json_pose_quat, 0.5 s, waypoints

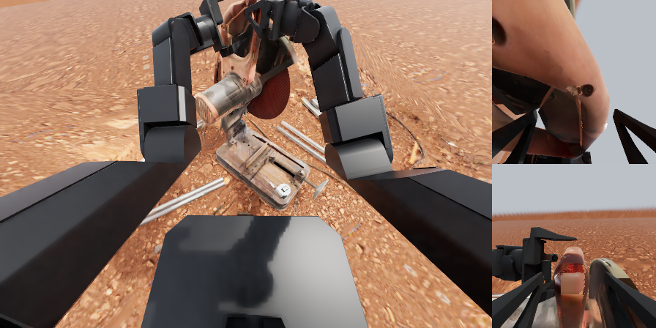R 751 -6 670, 66 75 0, 75 -66 -4, 75. L 796 55 643, 60 -79 6, 34 32 89, 95. Base. Camera 217 24 787, 49 0 -87, 1 -100 0
{"right": {"position": [0.751, -0.006, 0.670], "rotation": [0.304, -0.649, -0.278, -0.639], "gripper": 0.075}, "left": {"position": [0.796, 0.055, 0.643], "rotation": [0.725, 0.579, 0.367, 0.062], "gripper": 0.095}, "base": [0.000, 0.000, 0.000]}

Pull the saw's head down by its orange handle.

{"right": {"position": [0.751, -0.006, 0.671], "rotation": [0.303, -0.650, -0.277, -0.639]}, "left": {"position": [0.803, 0.045, 0.642], "rotation": [0.725, 0.579, 0.368, 0.061]}}
